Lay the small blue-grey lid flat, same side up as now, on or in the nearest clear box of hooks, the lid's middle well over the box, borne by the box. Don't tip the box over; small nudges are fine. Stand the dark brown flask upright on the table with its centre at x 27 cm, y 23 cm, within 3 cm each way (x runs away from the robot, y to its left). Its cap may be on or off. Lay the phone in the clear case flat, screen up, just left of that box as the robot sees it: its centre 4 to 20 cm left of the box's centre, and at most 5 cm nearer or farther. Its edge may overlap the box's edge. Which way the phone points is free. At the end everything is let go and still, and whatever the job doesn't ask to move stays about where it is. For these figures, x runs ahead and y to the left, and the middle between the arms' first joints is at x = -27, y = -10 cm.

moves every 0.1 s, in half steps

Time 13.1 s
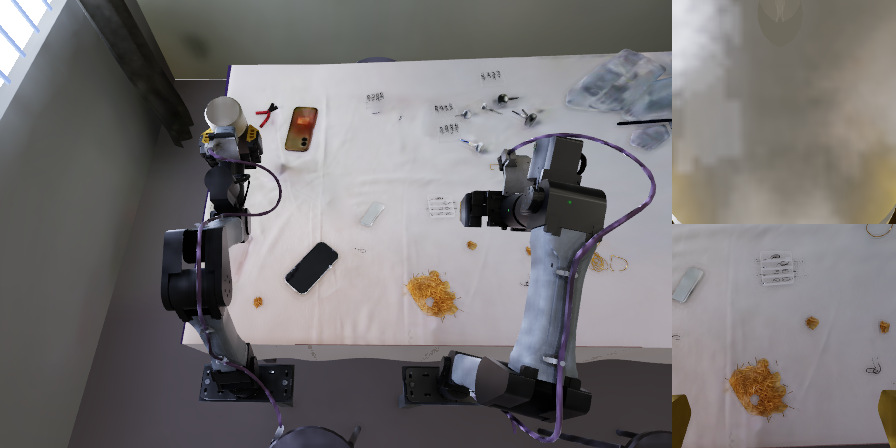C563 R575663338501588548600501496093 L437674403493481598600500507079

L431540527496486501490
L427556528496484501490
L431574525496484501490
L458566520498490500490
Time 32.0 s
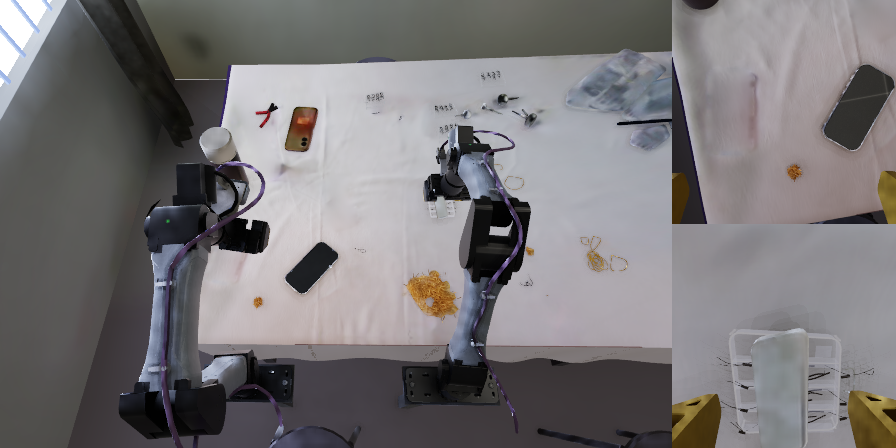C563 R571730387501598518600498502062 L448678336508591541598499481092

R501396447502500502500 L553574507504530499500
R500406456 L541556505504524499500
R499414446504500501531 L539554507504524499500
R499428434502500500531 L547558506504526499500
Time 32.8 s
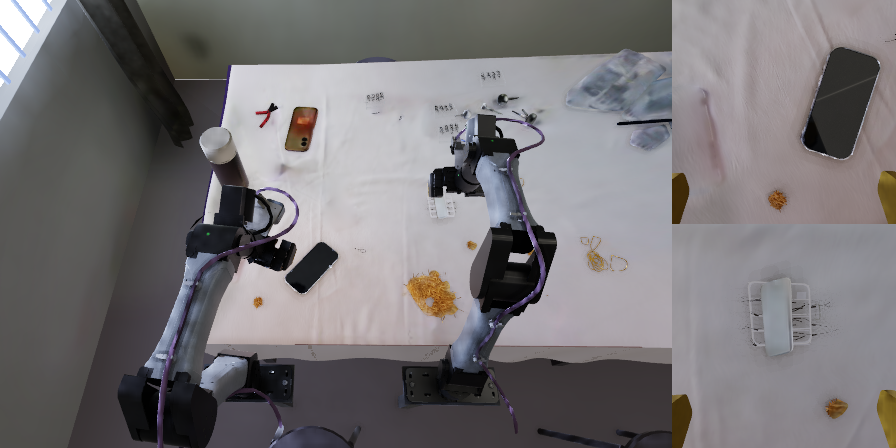C563 R573705376502596527600498499092 L461697336516591539592501460092

R501436417504500501500 L556578497500530498500
R499444432 L546564494500526498500
R497442432506498499500 L544562498500526498500
R497444428504498501500 L548568500500528498500
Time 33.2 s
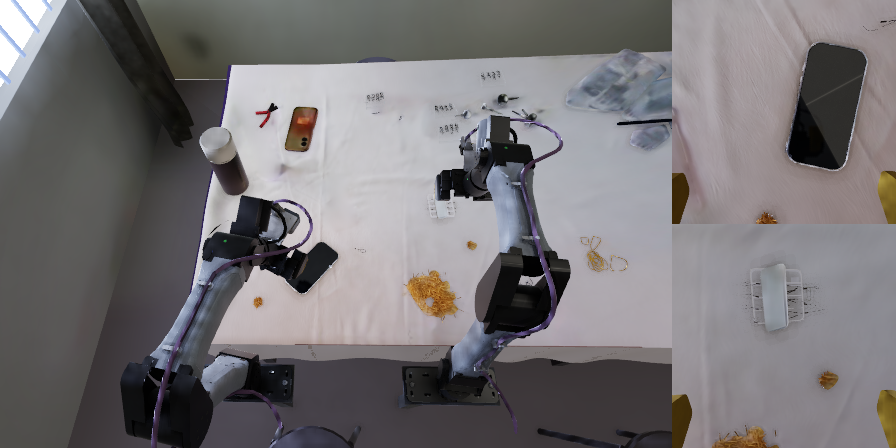C563 R573696369502595532600499498092 L467704336520590539588501452092

R497442418504498501500 L556584495496530499500
R499450430 L546572494496526499500
R497450430504498499500 L542560495498524498500
R496452426502498500500 L540554497500522498500
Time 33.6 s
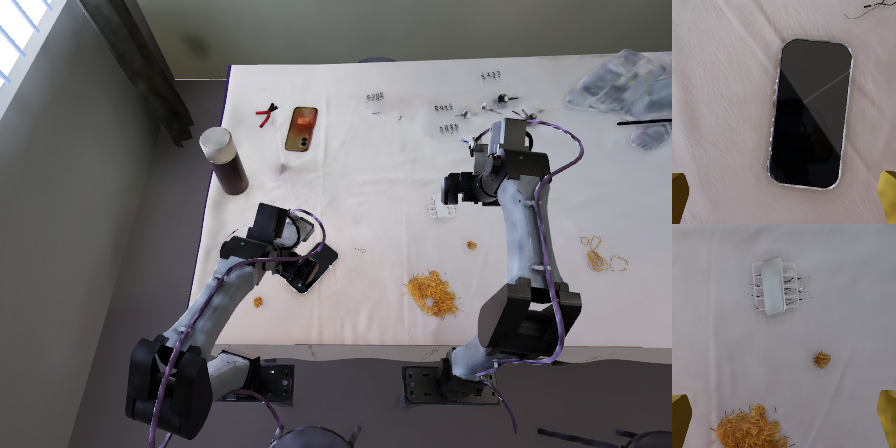C563 R574685361502593538600499496092 L474713336523590536582502443092

R497446418504498499500 L541562493498524498500
R497456430 L533558488494520499500
R497454428504496499500 L521542487494516499500
R495458430502496500500 L515526488496512499500
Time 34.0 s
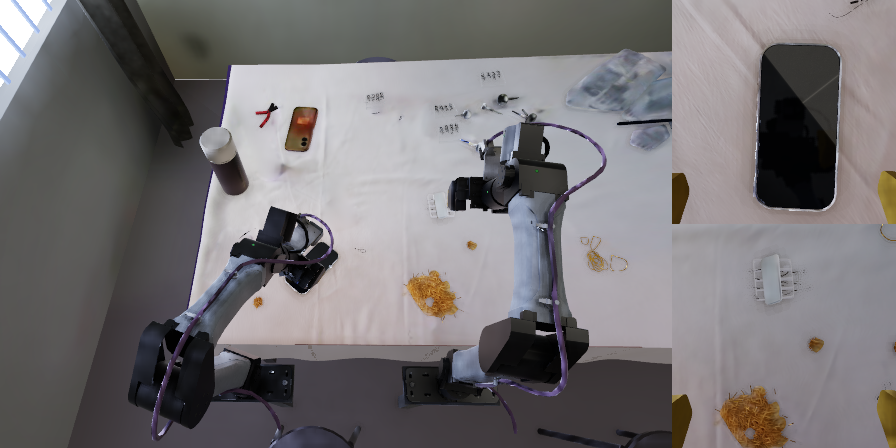C563 R574677354503591542600499495092 L477718337525590534579502438092

R497454430502496500500 L510524487496510499500
R496452436504496499500 L508524483494510499500
R496462452504496499500 L508526481492510499500
R495464460506494499500 L507526479492510499500
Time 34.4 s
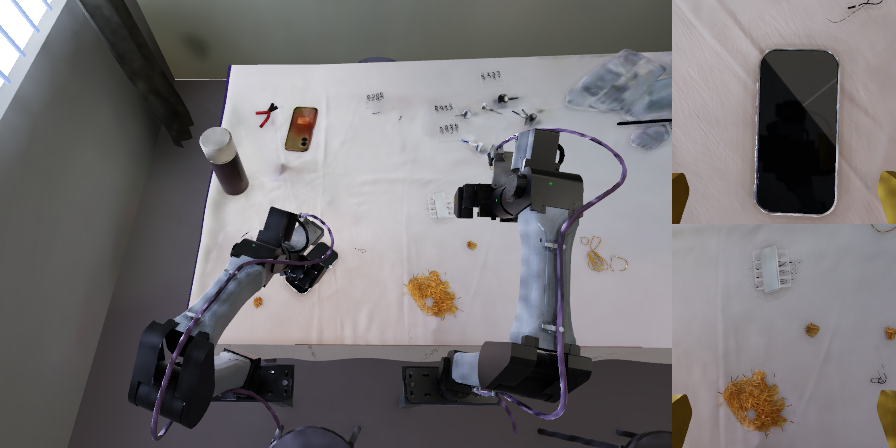C563 R575671346503590543600499494092 L478718337526590535578502437092

R495466462506494499500 L506524483492508499500
R495466464506496499500 L504516487496506501500
R494464467508496499500 L503506496
R494468471506496497500
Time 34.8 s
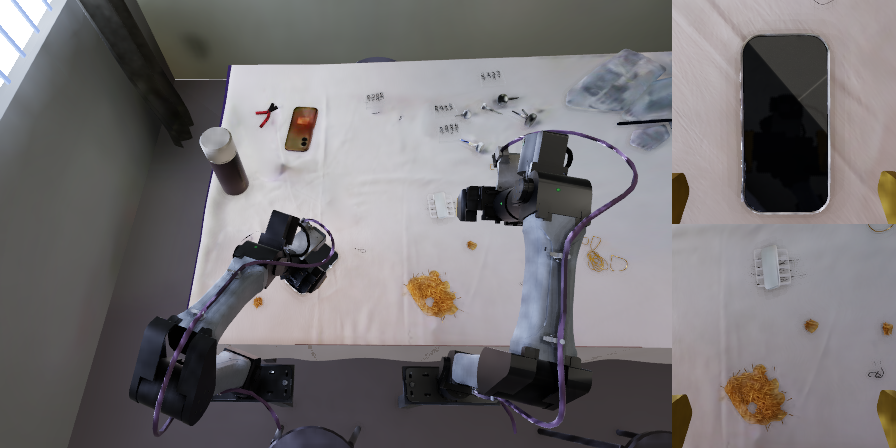C563 R575668343503590544600500494092 L478721335527591531575500434092

R494472471506496497500
R496472472506496497500
R496472470506496497500
R497474474506496497500
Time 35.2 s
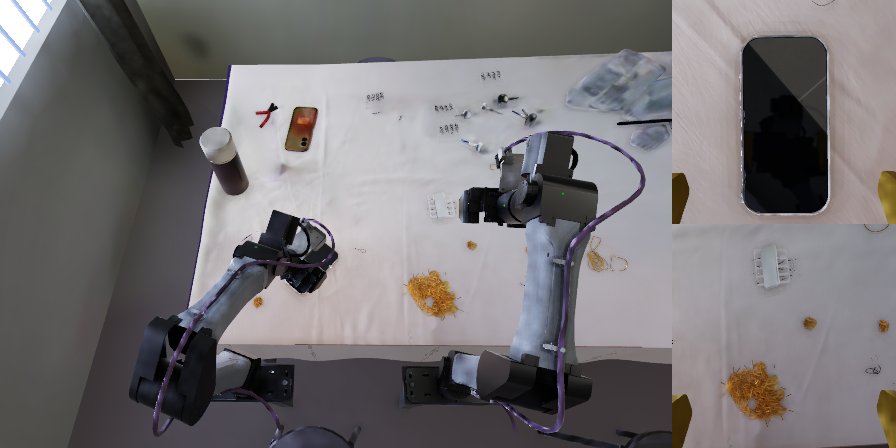C563 R575666341503589545600500493092 L479721335527591532575500434092

R495478478506494499500
R493484481504494499500
R494486483504494498500
R494484485506494497500
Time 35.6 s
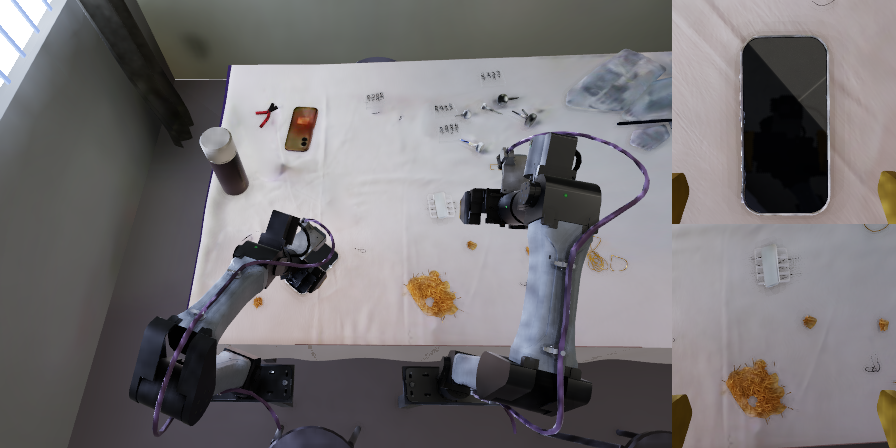C563 R575665340503589545600500494092 L479721335527591532575500434092

R494484487506496497500
R494486489504496498500
R495492493
hold
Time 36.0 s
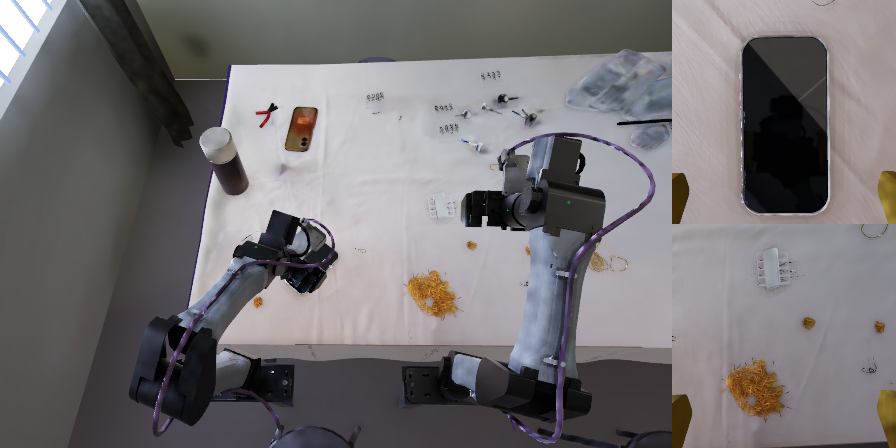C563 R575663338503588547600499495092 L479721335527591532575500434092

hold
hold
hold
L507520507
L516540516
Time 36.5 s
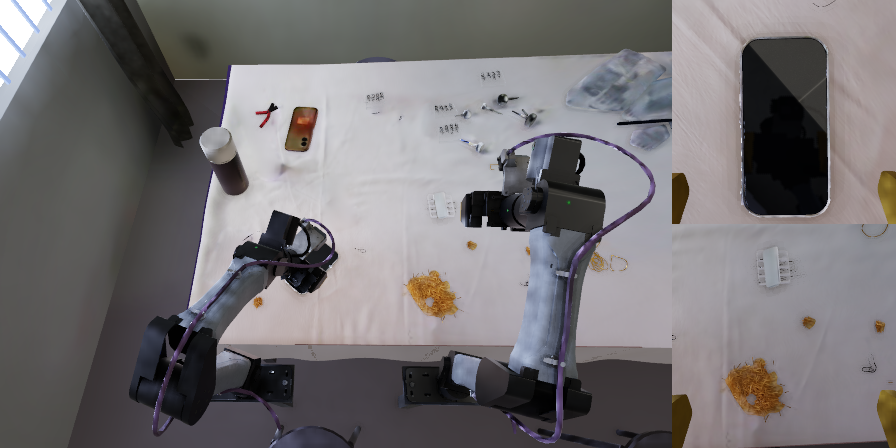C563 R575663338503588547600499495092 L479721335528591532575500434092

L519558522
L517558524
L514544526
L512526527506496497500
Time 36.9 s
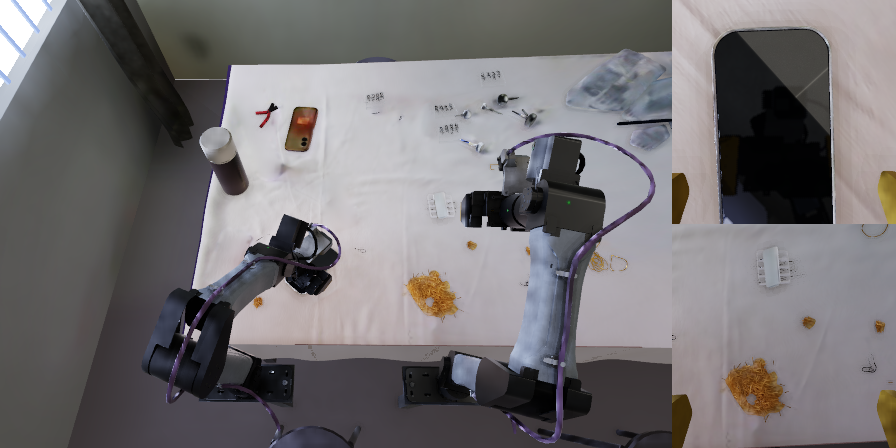C563 R575663338503588547600499495092 L482731337528592529574499432092

L507522521506496497500
L504522516
L501524510
L501520510
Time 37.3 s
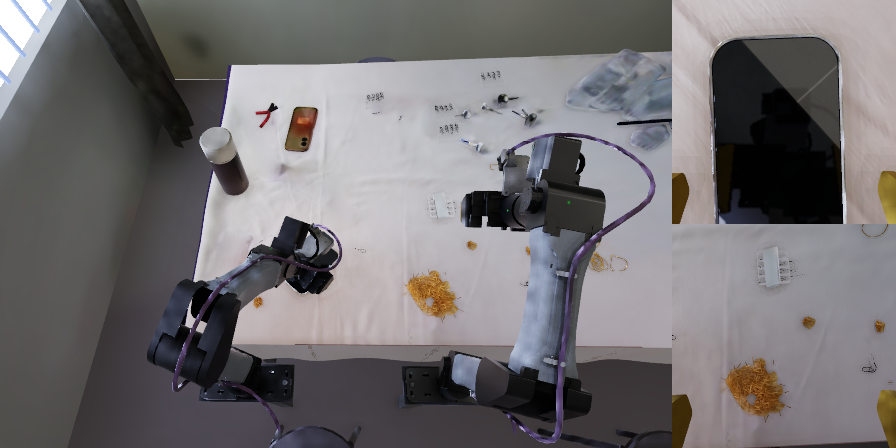C563 R575663338503588547600499495092 L483734338528591531574500432092

L501518508
L501520506
L499524504
L498522502
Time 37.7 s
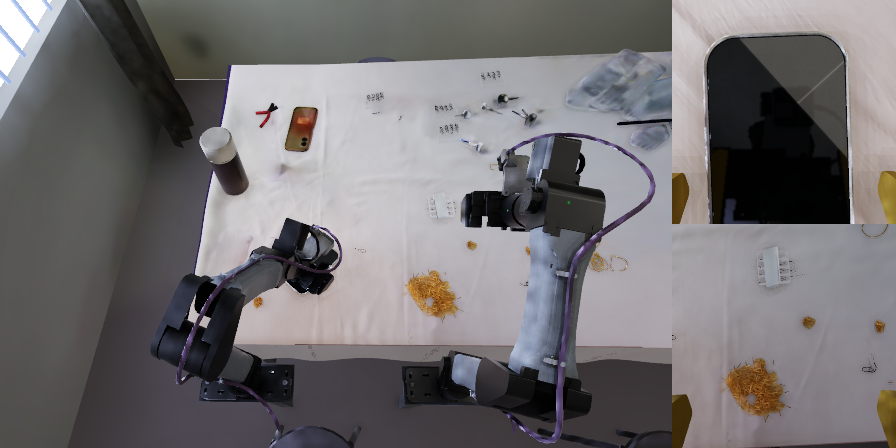C563 R575663338503588547600499495092 L483736339529591531574500433092

L499514504
L499508504
L499506504
L498508502
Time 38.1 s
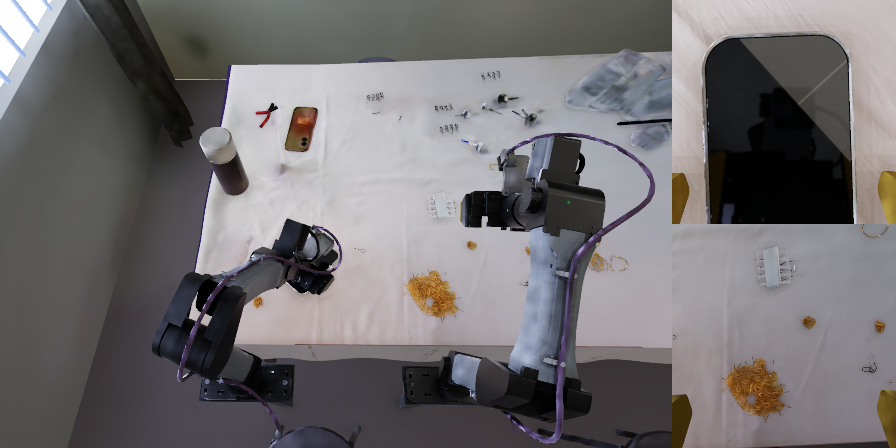C563 R575663338503588547600499496092 L483737339529590532574500433092

L498508500
L498506500
L498504500
hold
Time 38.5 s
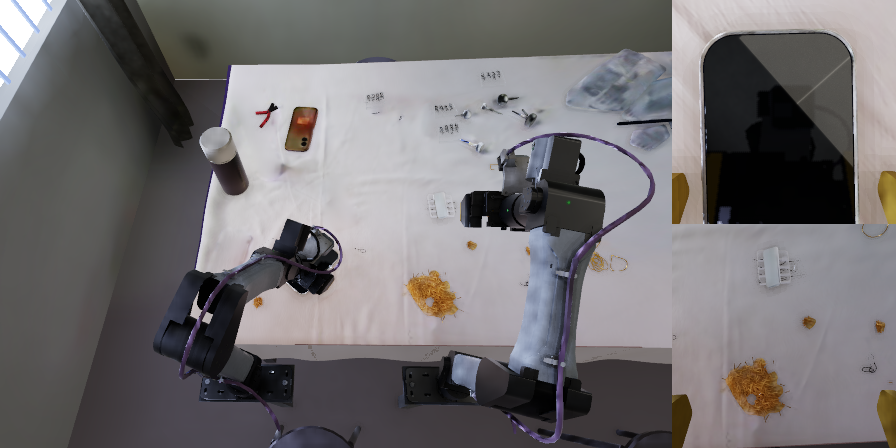C563 R575663338503588547600499496092 L483738339529591531575499433092

hold
hold
hold
L498500500500500502471
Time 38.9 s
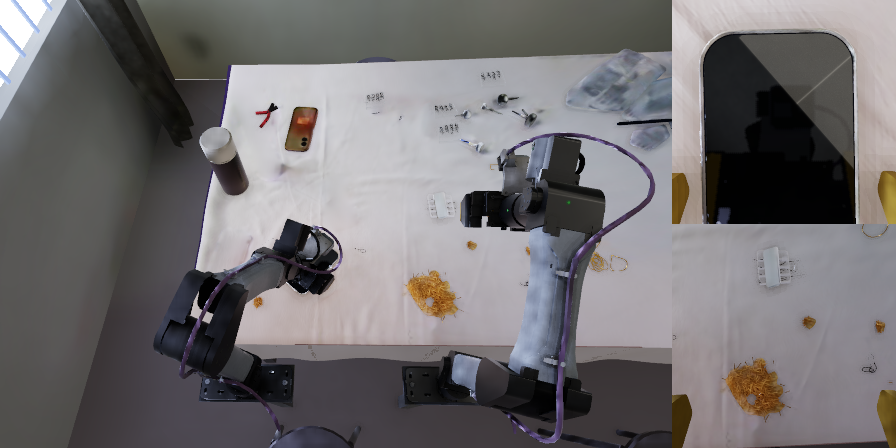C563 R575663338503588547600499496092 L483738339529591531575499434085

L498500500500500502471
L500500500500500502485
L500500498500500502489
L500500498500500500489
L500500498500500500489
L500472500
L502444500
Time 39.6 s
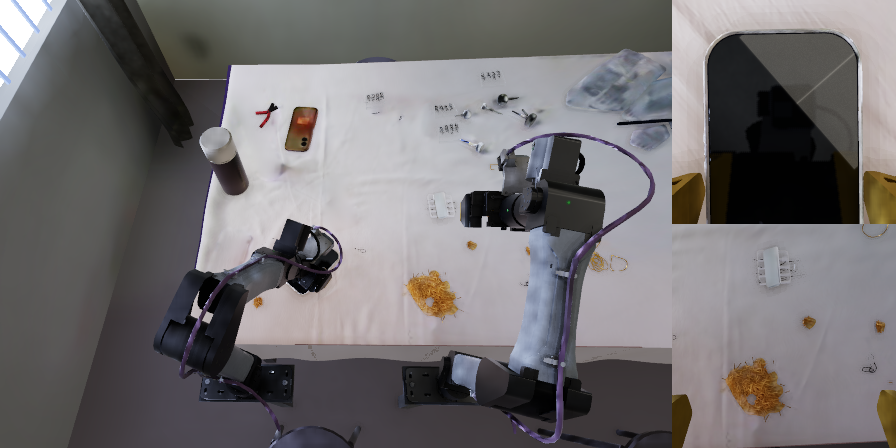C563 R575663338503588547600499496092 L483738339528591531575500434076

L520414516500496500490
L541386537502492500490
L564394560506486497490
L567418566505482495490
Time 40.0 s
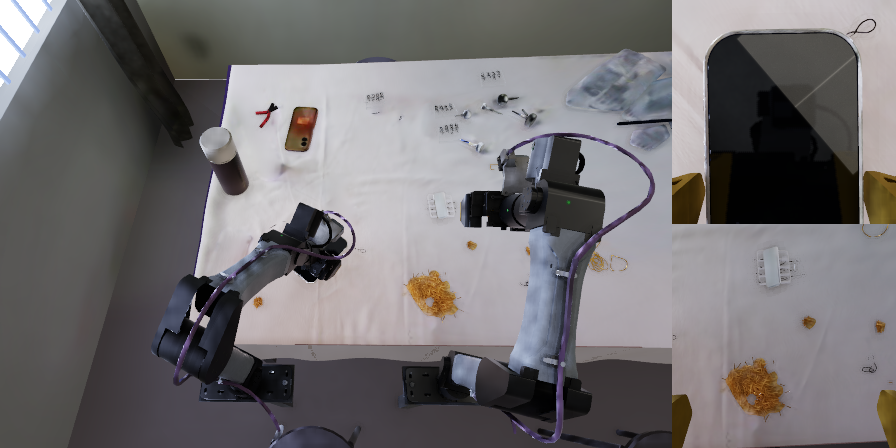C563 R575663338503588547600499496092 L490725344527590533576500435076

L562456557500478498490
L555482553496476501490
L560480559498476500490
L565472568504476498490
